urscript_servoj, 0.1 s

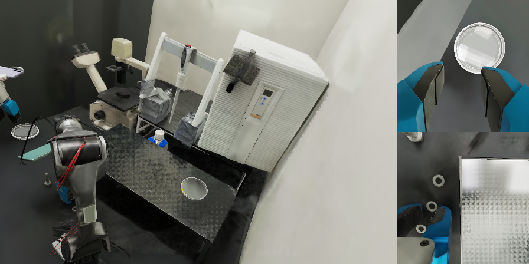R joints 57 89 -59 2 59 105, 156 -61 13, 0 -2 -100, 100 -10 0, 26. L joints 22 67 -64 3 69 132, 250 382 97, 27 13 -95, 39 -92 -1, 44. Camera -242 -525 782, 82 19 -54, 38 -88 27
servoj([0.9999, 1.5494, -1.0270, 0.0308, 1.0377, 1.8351]) # right
rq_move(213) # right
servoj([0.3925, 1.1717, -1.1099, 0.0572, 1.2067, 2.3115]) # left
rq_move(183) # left

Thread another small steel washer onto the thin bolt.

servoj([1.0021, 1.5567, -1.0149, 0.0350, 1.0047, 1.8422]) # right
rq_move(222) # right
rq_move(184) # left
